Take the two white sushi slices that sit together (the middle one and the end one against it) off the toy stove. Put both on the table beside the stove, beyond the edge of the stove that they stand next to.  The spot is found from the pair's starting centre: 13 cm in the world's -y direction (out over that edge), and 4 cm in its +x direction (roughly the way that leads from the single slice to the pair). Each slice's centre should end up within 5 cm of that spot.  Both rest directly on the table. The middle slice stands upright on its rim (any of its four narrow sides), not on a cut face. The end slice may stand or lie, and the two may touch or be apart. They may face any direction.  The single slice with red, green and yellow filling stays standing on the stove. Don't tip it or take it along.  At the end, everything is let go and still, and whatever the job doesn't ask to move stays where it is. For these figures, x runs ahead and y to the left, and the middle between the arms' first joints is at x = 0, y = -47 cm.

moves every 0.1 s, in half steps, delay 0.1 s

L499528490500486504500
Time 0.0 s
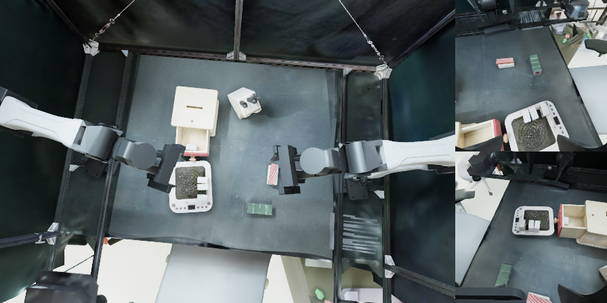C580 R531700273425565493490500600074 L465703275571567478471499404075

L496556478500474506500
L493568481503472510500
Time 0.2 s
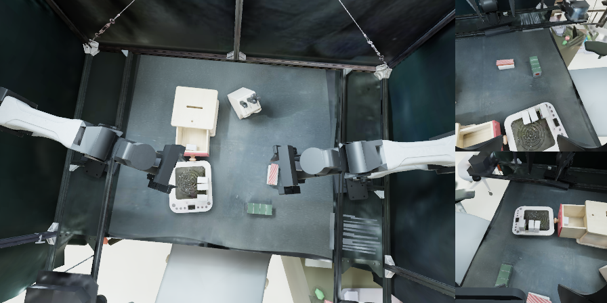C580 R531700273425565493490500600074 L466702273573565478472499404075

L487602493505466520491
L494614498505460520491
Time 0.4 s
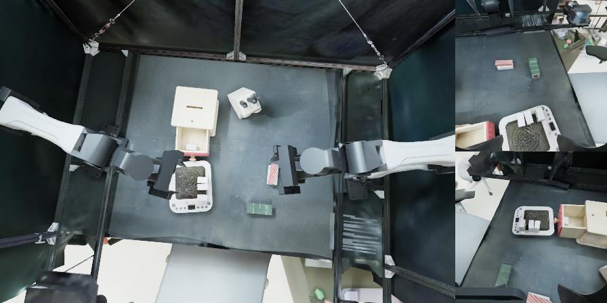C580 R531700273425565493490500600074 L465705270574565481477498403070

L494622496505460520500
L494628504507466519500
